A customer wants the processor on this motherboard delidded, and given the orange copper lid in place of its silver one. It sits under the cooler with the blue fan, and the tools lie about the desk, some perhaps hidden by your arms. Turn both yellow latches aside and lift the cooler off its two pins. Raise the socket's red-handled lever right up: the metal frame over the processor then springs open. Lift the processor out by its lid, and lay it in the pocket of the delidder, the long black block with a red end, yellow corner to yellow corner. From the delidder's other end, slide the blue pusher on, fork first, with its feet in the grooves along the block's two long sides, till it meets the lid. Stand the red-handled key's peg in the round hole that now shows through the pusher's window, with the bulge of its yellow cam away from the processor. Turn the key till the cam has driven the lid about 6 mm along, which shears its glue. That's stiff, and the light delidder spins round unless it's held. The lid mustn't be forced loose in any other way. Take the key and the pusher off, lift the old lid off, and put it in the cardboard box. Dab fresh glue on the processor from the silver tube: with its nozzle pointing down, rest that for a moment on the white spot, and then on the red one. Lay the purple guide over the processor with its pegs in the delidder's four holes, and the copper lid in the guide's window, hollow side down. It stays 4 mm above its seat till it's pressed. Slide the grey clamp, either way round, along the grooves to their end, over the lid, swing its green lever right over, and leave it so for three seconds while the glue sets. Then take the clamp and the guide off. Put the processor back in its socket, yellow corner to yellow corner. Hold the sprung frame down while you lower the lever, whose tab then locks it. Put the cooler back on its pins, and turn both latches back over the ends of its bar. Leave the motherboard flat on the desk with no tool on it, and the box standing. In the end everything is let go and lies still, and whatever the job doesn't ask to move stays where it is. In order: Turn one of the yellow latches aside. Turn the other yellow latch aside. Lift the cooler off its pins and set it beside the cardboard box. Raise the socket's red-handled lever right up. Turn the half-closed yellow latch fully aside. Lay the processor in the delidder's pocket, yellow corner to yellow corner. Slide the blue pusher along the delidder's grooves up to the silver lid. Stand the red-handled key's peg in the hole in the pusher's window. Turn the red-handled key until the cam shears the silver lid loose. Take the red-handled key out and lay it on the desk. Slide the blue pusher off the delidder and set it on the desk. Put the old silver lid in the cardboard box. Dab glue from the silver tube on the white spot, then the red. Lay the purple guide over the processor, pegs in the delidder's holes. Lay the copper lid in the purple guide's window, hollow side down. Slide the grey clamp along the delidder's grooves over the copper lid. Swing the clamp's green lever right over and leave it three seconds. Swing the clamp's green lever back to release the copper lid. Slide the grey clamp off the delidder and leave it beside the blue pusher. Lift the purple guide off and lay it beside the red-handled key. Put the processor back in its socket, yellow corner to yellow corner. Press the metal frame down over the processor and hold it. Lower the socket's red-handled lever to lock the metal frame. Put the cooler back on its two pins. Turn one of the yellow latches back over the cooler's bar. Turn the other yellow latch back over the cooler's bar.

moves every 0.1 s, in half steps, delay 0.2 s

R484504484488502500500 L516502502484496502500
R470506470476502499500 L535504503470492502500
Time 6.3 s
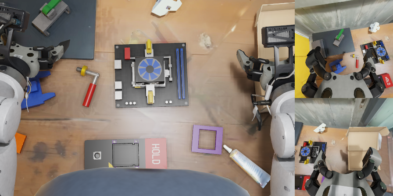C581 R563711312494559581600499508121e565704190 L440707318517561578598500479121e424700199

R441510454466500501500 L578502511456488502500
R429522441460502500500 L569498529468484502500
R449510467478500501500e515498524 L543482532494494501500e621490542
R479496495e524496511 L507494509e591496501
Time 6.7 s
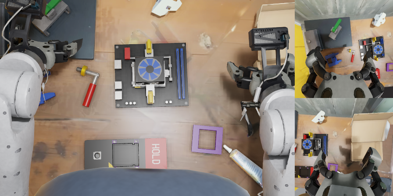C581 R556715303497576565600500505121e564704194 L448709319509579561599498489121e430700212

L510502497497498492500e524498497
L498504498e486502500
Le486502500
hold
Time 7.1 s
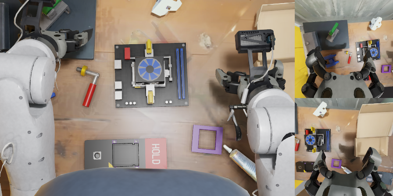C581 R552715301496579561600501505121e566704196 L452708321508579561599498490121e444699216

hold
Le490502499
Le486502500
Le486502500
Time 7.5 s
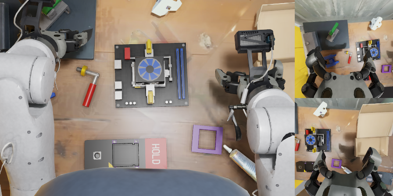C581 R552715301496579561600501506121e566704196 L452708321508579560599498489121e444699217

L513496504502502500500e495500505
L547484520506512497500e478500519
L590468536511526494500e459496542
L619464540513534494500e443490558
L629478528510538497500e429482570
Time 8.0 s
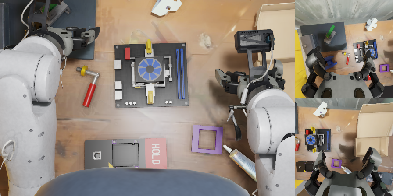C581 R552715301496579561600501506121e566704196 L459706324513578562599496483121e441698219

L621502511502538502500e420470578
L591534498493534509500e414460579
L548562493486524514500e413450575
L499580494482512519500e416444564
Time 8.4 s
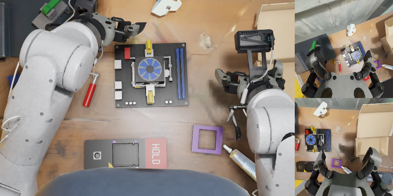C581 R552715301496579561600501506121e566704196 L484704328532575558591493458121e426694233

L459584498483502521500e422442551
L438576503484494518500e435446537
L434558505486492516500e451456527
L452534505491494511500e472472516
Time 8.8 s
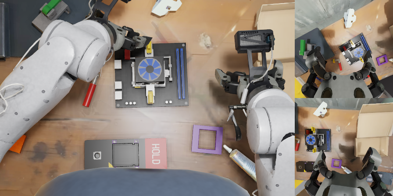C581 R552715301496579561600501506121e566704196 L484720326528585545588496453121e411684245

L480512505e489488506
L496502503
hold
hold
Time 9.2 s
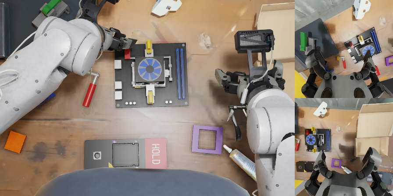C581 R552715301496579561600501506121e566704196 L476726326521589541590499456121e405678248

hold
Le484478514
Le471456526
L496498503e468444533
L496498503e472440534
L494498503e478438533
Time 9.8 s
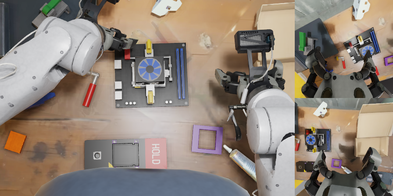C581 R551715301496579561600501506121e566704196 L477726326521589541590498457121e401672251

L494498503e482436533
L496498503e488434532
L496498503e494434531
L496498503e498432529
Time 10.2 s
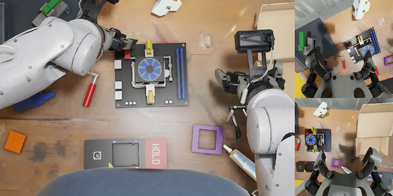C581 R551715301496579561600501506121e566704196 L477726326521589541590498457121e397660258

L497498505e504432528
L495496505e508432527
L495496505e513430524
L498498502e519432524
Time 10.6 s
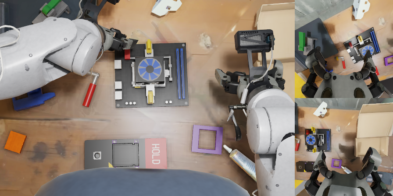C581 R551715301496579561600501506121e566704196 L477726326521589541590498457121e397646264

Le523434521
Le529434518
L496498503e533434518
L496498503e536436515
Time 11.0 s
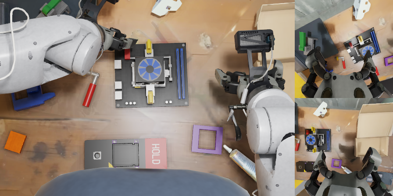C581 R551715301496579561600501506121e566704196 L476726326521589541590498457121e401633268

L496498503e540440513
Le546442510
Le541452506
L496498503
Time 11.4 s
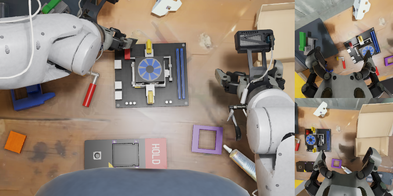C581 R551715301496579561600501506121e566704196 L476726326521589541590498457121e408621271

hold
hold
hold
hold
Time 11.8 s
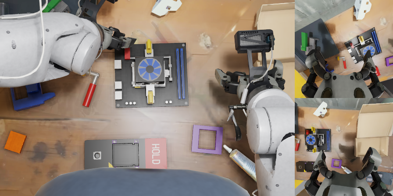C581 R551715301496579561600501506121e566704196 L476726327520589541590500456121e414616272

hold
R490504499504488499500 L516502496492490501500
R479506497508478501500 L532504496484480504500
R466532489510464503500 L564518493477468505500
R453552484515454504500e556480438 L585534490469458506500
R461578479511458505460e556478440 L593552487466458505460
R467592478508460501460 L585564490468460504460
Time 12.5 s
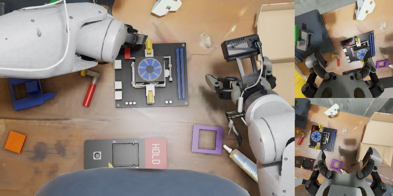C581 R544717301480573566596502527121e570703190 L484729326509594531597499475121e424620274

R479576483504474499460 L555556492478470503460
R490554487502486500460 L534542495486482502460
R497524494502494500460 L510522499494490501460
R501512496498498500464 L502508500498496500463
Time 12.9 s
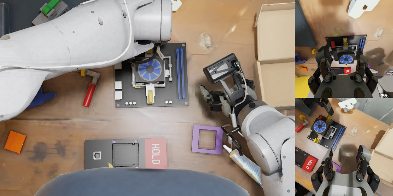C581 R537731299463568564587501549070e577699182 L498739324501599514600499500070e444633275

R500504498500500500480 L498502498498500500478e508494499
R502502500500500498492 L500502500500500500491
hold
hold
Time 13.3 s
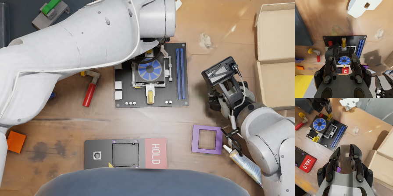C581 R537734298462568563586500551028e578699181 L499741324501599512600499503027e447635274

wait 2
L498516498
L498532500498502502500
L498538498
L500534500
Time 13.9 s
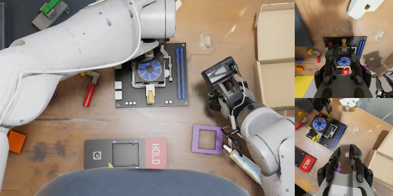C581 R537734298462568563586500551027e578699181 L499743324500599512600499502026e448636274

L500520500
L500508498
L500502498500500500473
L500502498500500500473
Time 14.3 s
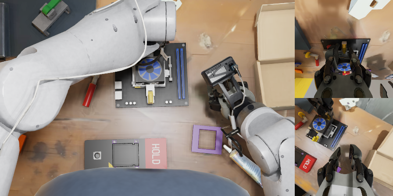C581 R537734298463568563586500551027e578699181 L499748324500599512600500502026e451641273

L498502500500500500486
L498502500500500500493
L498502500500500500493
L498500500500500500493
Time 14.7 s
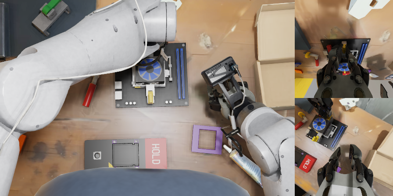C581 R537734298463568563586500551027e578699181 L499748324499599512600500502007e451641273

L498502500500544500493
L500502500498590500493
L494502499498604502493
L494500499500604502493
L494502499500602502493
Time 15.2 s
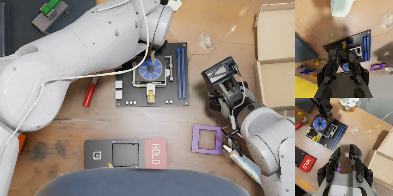C581 R537734298463568563586500551027e578699181 L500748324506599510591499459007e451638273

L496502499500602502493
L496502501500602502493
L496502501500602502493
L496502503500556502493
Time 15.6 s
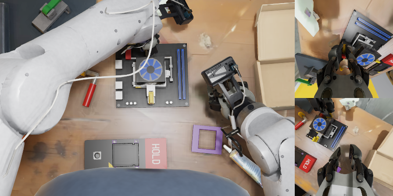C581 R537734298463568563586500551027e578699181 L499748324511599503534499406007e453637273

L496502503500510502493
L498502502500500500517
L498502502500500500517
L498500500500500500514
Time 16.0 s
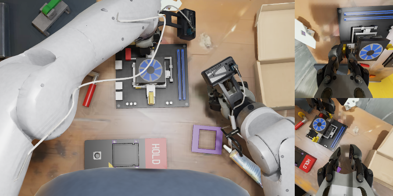C581 R537734298463568563586500551027e578699181 L499748324511599499500499400008e456640271

hold
hold
hold
hold
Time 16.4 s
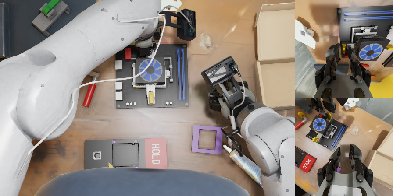C581 R537734298463568563586500551027e579699182 L499748323511599499500499400023e456640271

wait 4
Re527490506
Re554480513
Re567472517
Re568468521
Re564466523
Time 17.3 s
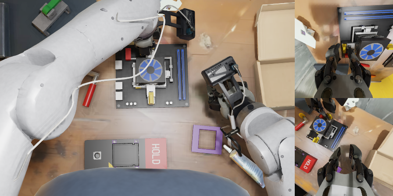C581 R537734298462568563587501550027e585696183 L499748324511599499500499400023e456640271

Re560464526
Re558462528
Re555458531
Re553456533
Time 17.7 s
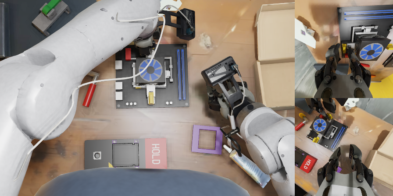C581 R537734298462567563586501550027e597690188 L499748324511599499500499400023e456640271

Re549454536
Re545452536
R504500501e542450539
R504500501e538450541
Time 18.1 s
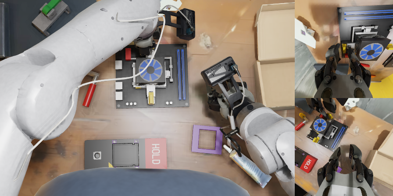C581 R537734298462568563586501550027e607681195 L499748324511599499500499400023e456640271

R504500501e534448542
R506500501e530446544
R506498503e526444545
R507496505e522444545
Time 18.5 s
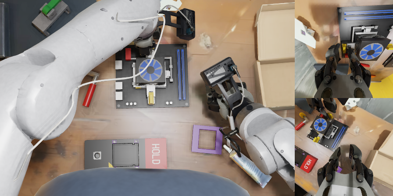C581 R536734298462568563586501551027e614671203 L499748324511599499500499400023e456640271

R505496505e517444546
R505496505e513444549
R505496505e509442549
R505494507e505442548
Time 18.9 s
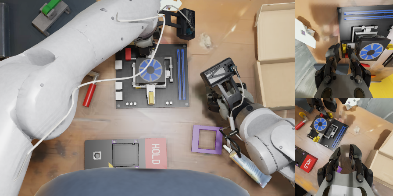C581 R536734297462568563586501551027e618661213 L499748324511599499500499400023e456640271

R505494507e501444548
R503492508e495444549
R501494506e491444550
R501494506e485444551
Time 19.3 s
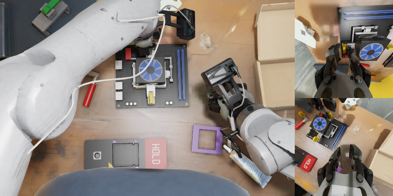C581 R537734297462568563586501550027e619650223 L499748324511599499500499400023e456640271

R499496506e481446551
R499496506e477448550
R501496504e472448548
R503498504e468450547
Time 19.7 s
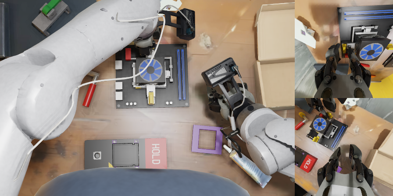C581 R537734297462568563586501550027e615639233 L499748324511599499500499400023e456640271

Re464452547
Re460454546
hold
hold
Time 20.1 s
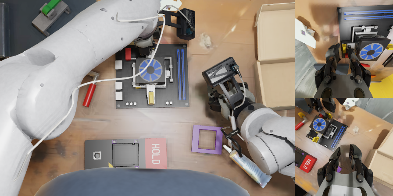C581 R537734298463568563587501550027e610630242 L499748324511599499500499400023e456640271

hold
hold
hold
L500482500
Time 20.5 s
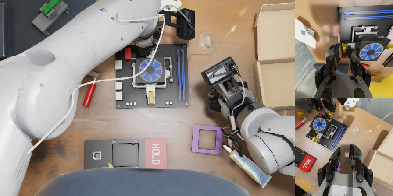C581 R537734298462568563586500551027e607627245 L499748324511599499500499400023e455639272

L500462500
L476444501502500498500
L451438497501498496500
L412454490501498492500
L389474485501500490500e396432510
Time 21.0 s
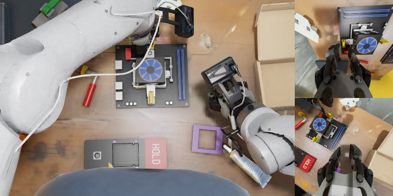C581 R537734298462568563586500551027e607627245 L496741323513599499500499400023e451630273

R475500493488510498500 L370486480499498490518e391450503
R450502487475522493500 L380486480498496488518
R396504478465530493500 L376492481499498490511
R364512468456536490500 L376494483499498490500
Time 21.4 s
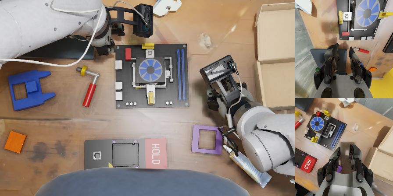C581 R536735297469573561590501544027e604628247 L474735320521598500501500400034e432616275

R346518465453536492500 L407498487499496492500
R346526465453538492500e335530577 L440498490499498494500
R384526476465528495500e350498557 L475500493
R418520489475520491500e376488535 L490500497
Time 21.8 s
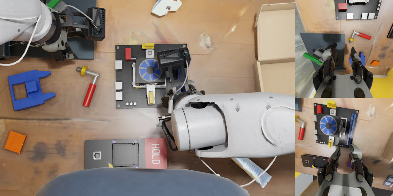C581 R514739291491592539599503515027e586637260 L453734318527596500502500400040e417612272

R458508500489508495500
R488502504
hold
hold
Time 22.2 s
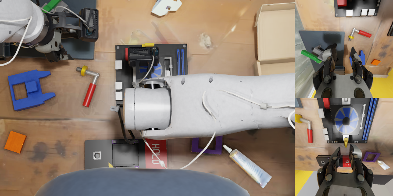C581 R500742288498597525600501502027e566636267 L451734317528596500502500400040e414612272

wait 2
R502518498
R504534499500502500500
R506538497
R502534500e466488505
